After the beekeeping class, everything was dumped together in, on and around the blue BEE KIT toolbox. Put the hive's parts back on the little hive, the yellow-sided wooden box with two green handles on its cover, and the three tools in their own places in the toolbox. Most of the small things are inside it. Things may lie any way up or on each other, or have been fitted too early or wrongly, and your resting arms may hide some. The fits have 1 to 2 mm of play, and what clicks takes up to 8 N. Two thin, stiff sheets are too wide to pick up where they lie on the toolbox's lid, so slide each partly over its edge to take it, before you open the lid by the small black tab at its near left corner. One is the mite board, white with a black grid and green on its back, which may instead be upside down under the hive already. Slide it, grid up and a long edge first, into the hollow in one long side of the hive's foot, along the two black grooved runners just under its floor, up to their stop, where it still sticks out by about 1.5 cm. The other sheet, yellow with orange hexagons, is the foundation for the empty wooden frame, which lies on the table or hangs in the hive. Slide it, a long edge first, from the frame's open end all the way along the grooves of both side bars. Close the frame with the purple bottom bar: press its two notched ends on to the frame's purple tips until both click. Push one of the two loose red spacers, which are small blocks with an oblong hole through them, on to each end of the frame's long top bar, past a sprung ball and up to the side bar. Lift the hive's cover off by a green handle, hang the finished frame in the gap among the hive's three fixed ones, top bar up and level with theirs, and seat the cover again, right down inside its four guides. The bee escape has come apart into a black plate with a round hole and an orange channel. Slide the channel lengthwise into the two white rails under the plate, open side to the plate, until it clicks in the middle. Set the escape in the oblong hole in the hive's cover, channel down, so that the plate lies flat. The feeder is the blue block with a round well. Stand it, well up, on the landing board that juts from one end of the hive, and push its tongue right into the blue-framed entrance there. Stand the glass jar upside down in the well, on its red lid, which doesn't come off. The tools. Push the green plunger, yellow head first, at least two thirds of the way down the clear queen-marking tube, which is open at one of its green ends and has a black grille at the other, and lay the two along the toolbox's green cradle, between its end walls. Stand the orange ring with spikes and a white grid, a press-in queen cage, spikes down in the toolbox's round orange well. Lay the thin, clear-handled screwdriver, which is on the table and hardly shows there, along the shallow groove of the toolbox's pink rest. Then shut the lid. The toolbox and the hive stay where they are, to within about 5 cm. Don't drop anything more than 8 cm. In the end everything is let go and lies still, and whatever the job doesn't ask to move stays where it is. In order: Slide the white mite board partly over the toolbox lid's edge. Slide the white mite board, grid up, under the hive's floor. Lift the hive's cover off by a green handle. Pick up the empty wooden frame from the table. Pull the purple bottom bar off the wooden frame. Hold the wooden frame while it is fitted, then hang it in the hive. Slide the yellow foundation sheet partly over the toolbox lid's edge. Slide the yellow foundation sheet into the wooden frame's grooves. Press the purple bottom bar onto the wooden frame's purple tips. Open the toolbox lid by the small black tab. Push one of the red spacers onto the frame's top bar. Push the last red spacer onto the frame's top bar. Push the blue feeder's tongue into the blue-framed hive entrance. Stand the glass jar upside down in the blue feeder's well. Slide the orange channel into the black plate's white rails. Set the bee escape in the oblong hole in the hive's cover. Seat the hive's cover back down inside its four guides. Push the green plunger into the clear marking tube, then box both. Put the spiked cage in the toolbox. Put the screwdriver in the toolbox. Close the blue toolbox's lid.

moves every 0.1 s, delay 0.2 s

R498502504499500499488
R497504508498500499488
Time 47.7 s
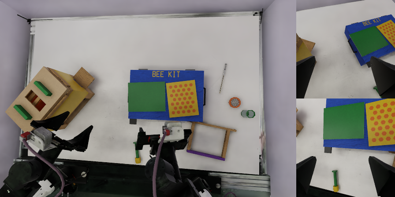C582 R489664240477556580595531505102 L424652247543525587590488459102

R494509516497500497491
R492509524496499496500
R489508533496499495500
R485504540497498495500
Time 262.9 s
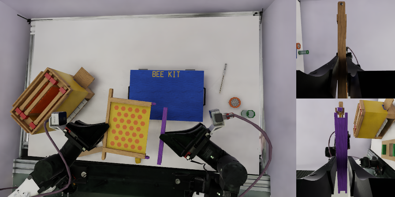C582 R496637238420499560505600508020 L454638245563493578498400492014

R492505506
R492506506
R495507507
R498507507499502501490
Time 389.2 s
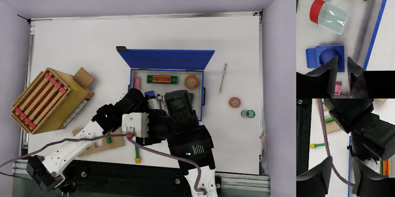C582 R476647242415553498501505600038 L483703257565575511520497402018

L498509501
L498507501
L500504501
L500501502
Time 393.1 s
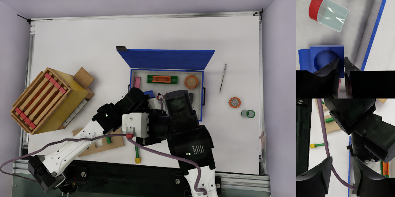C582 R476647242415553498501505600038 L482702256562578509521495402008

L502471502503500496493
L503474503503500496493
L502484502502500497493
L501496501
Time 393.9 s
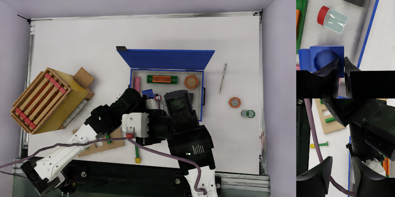C582 R476647242415553498501505600038 L482693256565575512521497402008

L500508500
L500508500
L500508500
L500508500
L500507500
L500506500
L500503500
hold
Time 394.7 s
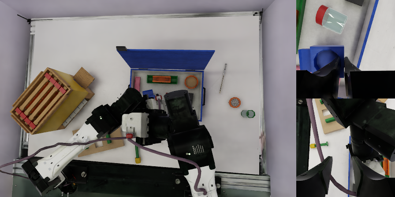C582 R476647242415553498501505600038 L482694256564576511520497402008

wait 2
L498496502500498500493
L496493505500495500493
L492485511500491501493
L488478515500487501493
L481467523500481501493
L475459529501476501493
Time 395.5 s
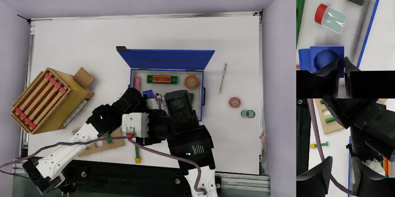C582 R476647242415553498501505600038 L482694256564576511522495403008

L468453531501472502493
L465448530501470502493
L461444526501469501493
L458442524501468500493
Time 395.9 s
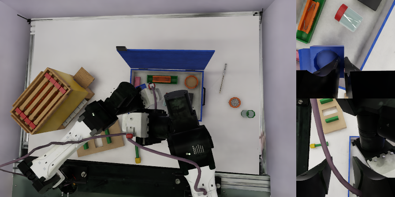C582 R476647242415553498501505600038 L478687264560577522540494408008

L454443520501468500493
L452440518502468499493
L452441516503468499493
L452445514503467499493
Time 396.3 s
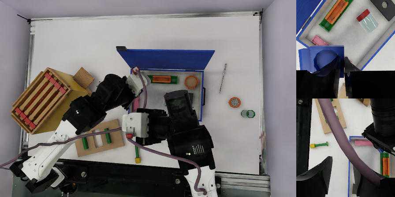C582 R476647242415553498501505600038 L470676272552578535562494422008

L453457515502467499493
L454469516501467500493
L455483519500467500493
L457491522500467501493
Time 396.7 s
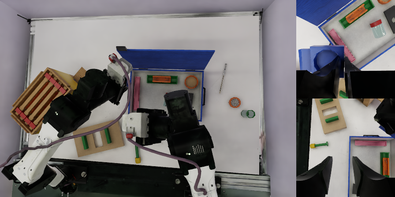C582 R476647242415553498501505600038 L460665277542577548581492441008

L459500525500467501493
L461506527499467502493
L461512529499466502493
L461515529499466503493
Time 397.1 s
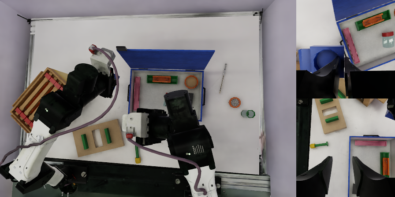C582 R476647242415553498501505600038 L450664283529578555593490465008

L458516527500466503493
L457511526502466503493
L456509526504466503493
L455509526504466504493
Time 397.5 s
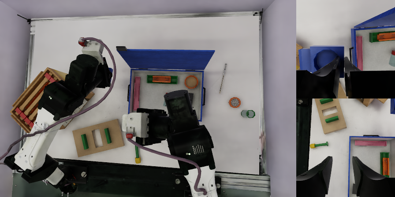C582 R476647242415553498501505600038 L443671290512581558599490492008

L455512524504466504493
L455514523504466504493
L454517519504466505493
L454519517504466506493
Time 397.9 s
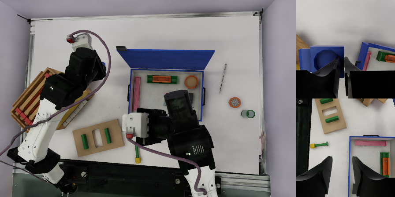C582 R476647242415553498501505600038 L434676297496581559598491519008

L455522514503466506493
L455526511503466507493
L455525508503467507493
L457521506504470508493
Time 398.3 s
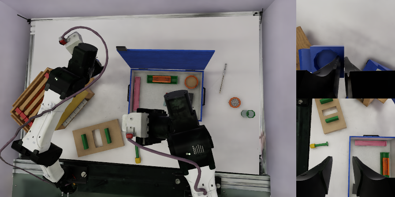C582 R476647242415553498501505600038 L425685302479581556589491545008

L463514503504476508493
L465512499503480509493
L468512496502484509493
L469512496502486509493
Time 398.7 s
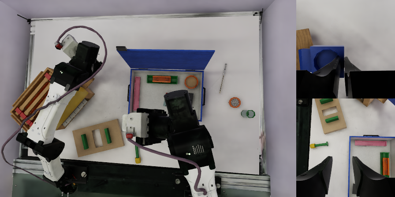C582 R476647242415553498501505600038 L418692305467580551576491564008

L471508498502488509493
L474501499504490508493
L476496499505492507493
L477498496504493507493
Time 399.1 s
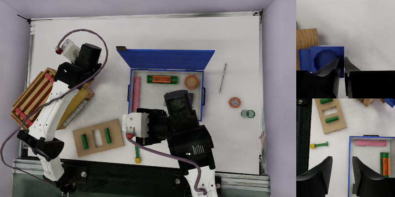C582 R476647242415553498501505600038 L414698304461580546570494571008

L478492496504494507493
L476491494504494507493
L476492494503495507493
L477492494502495507493
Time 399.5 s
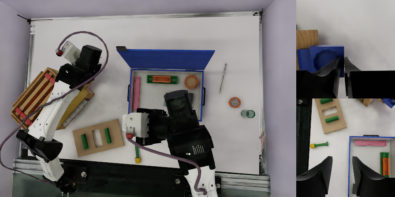C582 R476647242415553498501505600038 L413701303460579546568493573008

L478491496501495507493
L478492495500495508493
L478492494500495508493
L479492495500495508493
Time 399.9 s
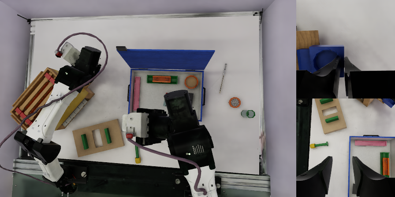C582 R476647242415553498501505600038 L413700303460578548568491573008

L482492495500496507493
L486491496501497506493
L492492498501498504493
L497491499
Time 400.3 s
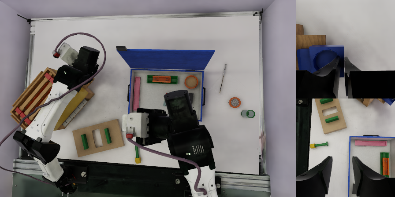C582 R476647242415553498501505600038 L409701303456577546566494574008

L500492501
L502492502
L504493502
L504494502
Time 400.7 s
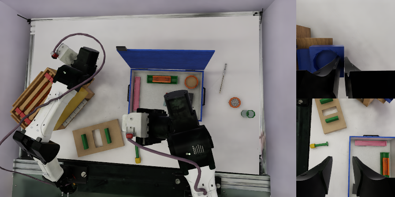C582 R476647242415553498501505600038 L406700302451575544565498576008

L504496502
L504498502
L503499502
L503499502
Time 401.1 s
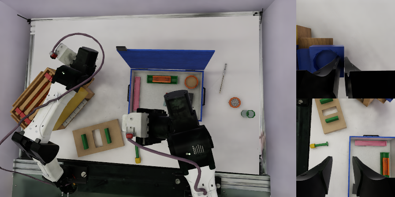C582 R476647242415553498501505600038 L406699302451575545565497576008

L502500502
L502500501
L502501501
L502502501
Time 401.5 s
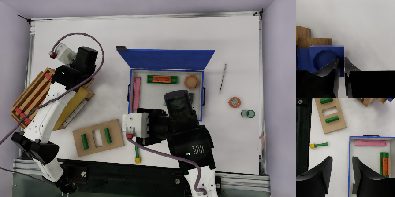C582 R476647242415553498501505600038 L406698302452575545565496576008

L501502501
L500503500
L501503500
L501503500
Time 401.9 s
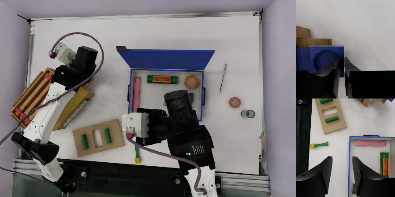C582 R476647242415553498501505600038 L407698302452575546565495576008

L500505498500501498493
L499506497500501496493
L498508495501501494493
L498507494501501492493
L497502497502500493493
L498499500502500495493
L499500501501500497493
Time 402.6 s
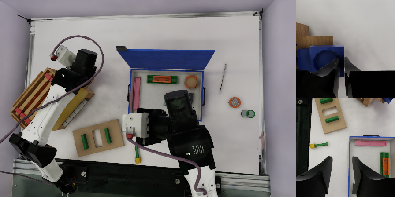C582 R476647242415553498501505600038 L407700301455577546565493576008

L500503499
L499503498
L499503498
L498502498
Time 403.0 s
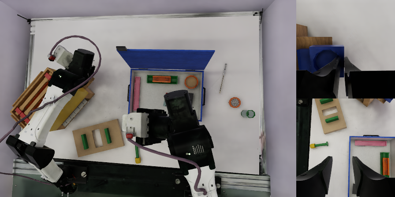C582 R476647242415553498501505600038 L406700301457577547565490576008

L498501499
hold
hold
hold
